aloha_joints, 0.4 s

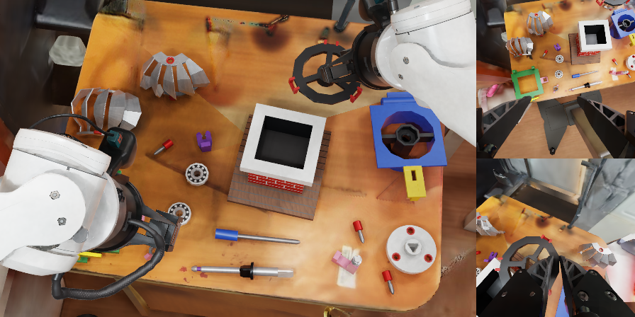R joints -31 -52 10 -76 89 40 -25, 561 -151 141, 49 17 -86, 33 -95 0, 13. L joints 17 -30 10 -125 -126 33 59, 332 139 191, 25 -12 -96, -35 -93 3, 82. Camera 95 19 924, 39 -1 -92, -2 -100 0
[0.295, -0.520, 0.172, -2.188, -2.206, 0.573, 1.026, 1.00, -0.544, -0.907, 0.177, -1.324, 1.546, 0.691, -0.433, 0.15]

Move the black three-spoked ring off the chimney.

[0.295, -0.520, 0.172, -2.188, -2.206, 0.573, 1.026, 1.00, -0.576, -1.031, 0.153, -1.033, 1.497, 0.597, -0.334, 0.00]
